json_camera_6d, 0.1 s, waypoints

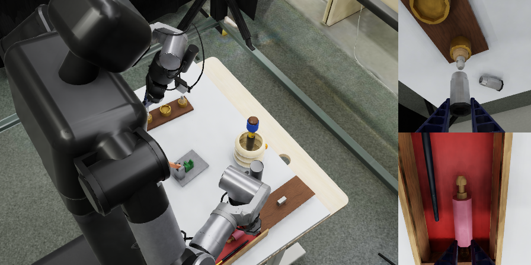R 131 285 1389, 0 56 83, -61 -65 45, 15. L -185 -102 1589, -35 56 76, 10 82 -56, 23. Camera 1369, 0 -56 -83
{"right": {"position": [0.131, 0.285, 1.389], "rotation": [-0.790, 0.508, -0.344, -0.614, -0.652, 0.445], "gripper": 0.015}, "left": {"position": [-0.185, -0.102, 1.589], "rotation": [0.933, 0.117, 0.341, 0.101, 0.823, -0.559], "gripper": 0.023}}

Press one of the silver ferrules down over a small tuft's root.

{"right": {"position": [0.132, 0.285, 1.389], "rotation": [-0.789, 0.508, -0.346, -0.615, -0.651, 0.446], "gripper": 0.014}, "left": {"position": [-0.184, -0.103, 1.588], "rotation": [0.933, 0.115, 0.340, 0.102, 0.823, -0.559], "gripper": 0.000}}
